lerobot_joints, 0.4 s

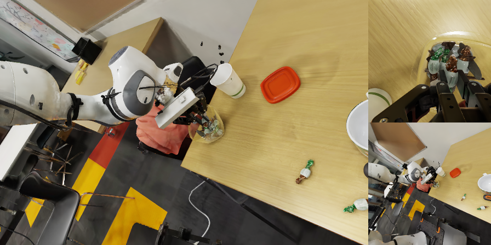R joints -2 27 5 -124 -6 150 -32, 558 25 77, -3 -1 -100, -60 80 1, 19. Camera 229 -514 604, 37 71 -60, 26 -70 -67
{"j1.pos": -2.5, "j2.pos": 27.1, "j3.pos": 4.5, "j4.pos": -123.6, "j5.pos": -5.8, "j6.pos": 150.2, "j7.pos": -31.5, "grip.pos": 22}

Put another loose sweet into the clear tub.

{"j1.pos": -2.3, "j2.pos": 29.3, "j3.pos": 4.2, "j4.pos": -123.5, "j5.pos": -6.2, "j6.pos": 153.5, "j7.pos": -31.0, "grip.pos": 0}
